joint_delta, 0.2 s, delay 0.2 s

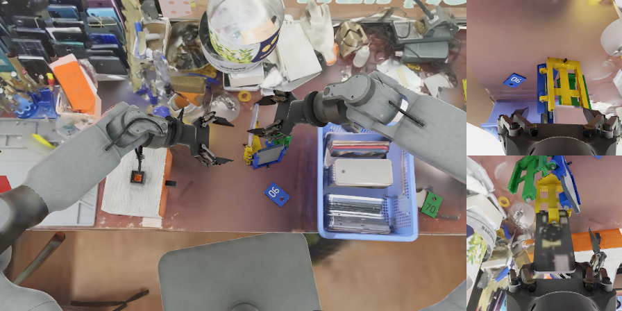R joints 32 26 -78 104 -112 29 25, 500 -95 251, 28 62 -73, -91 41 0, 67. L joints -18 -56 83 -75 128 8 -44, 479 -40 145, -11 -76 -64, 98 -18 5, 89. Camera 177 11 1228, 24 -4 -97, -18 -98 0

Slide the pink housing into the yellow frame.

R500500499500500500500490 L515398507655509546399500
